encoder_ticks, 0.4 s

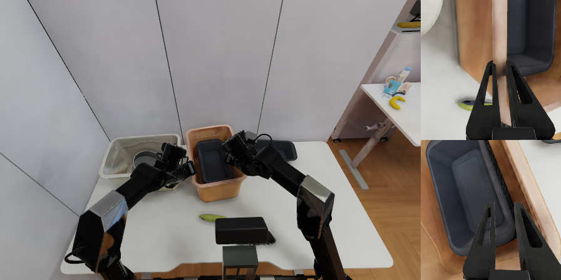R joints 46 122 -132 59 -27 54, 391 -48 212, 71 8 -70, -20 -93 -31, 21. L joints -28 98 -85 33 -3 -47, 354 128 178, 54 -37 -75, 13 -85 51, 12. Camera -83 43 815, 69 1 -72, -2 -100 -3
2566,3440,550,2716,1741,2663,21,1726,3163,1083,2425,2016,1514,12

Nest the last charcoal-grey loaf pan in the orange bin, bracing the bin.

2506,3426,543,2764,1758,2826,26,1726,3163,1083,2425,2016,1514,0
